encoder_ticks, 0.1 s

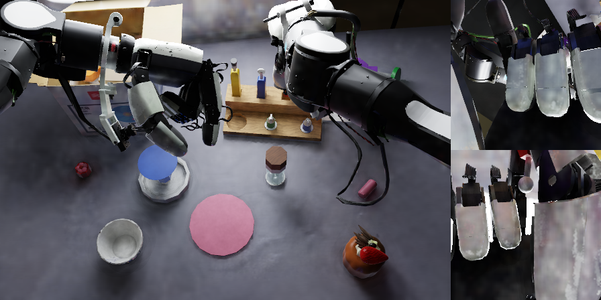R joints -13 -94 92 -62 -44 12, 593 -52 99, 7 51 -86, -99 13 -1, 11, tips 40 89 65, 43 52 70, 22 73 5, 37 71 -9, 48 71 -25. L joints 15 -88 127 99 -79 -87, 421 72 200, -80 -55 23, 47 -82 -34, 23, tips 45 -95 69, 44 -46 72, 22 -72 11, 34 -72 -3, 47 -70 -18. Camera 136 -7 712, 47 7 -88, 1 -100 -8
1903,979,3092,1338,1550,2182,11,40,89,65,43,52,70,22,73,5,37,71,-9,48,71,-25,2224,1044,3489,3173,1150,1054,23,45,-95,69,44,-46,72,22,-72,11,34,-72,-3,47,-70,-18

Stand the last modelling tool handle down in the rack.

1900,982,3084,1338,1564,2179,1,40,89,65,43,52,70,22,73,5,37,71,-9,48,71,-25,2224,1044,3489,3173,1150,1054,29,45,-95,69,44,-47,72,22,-72,11,34,-72,-3,47,-70,-18
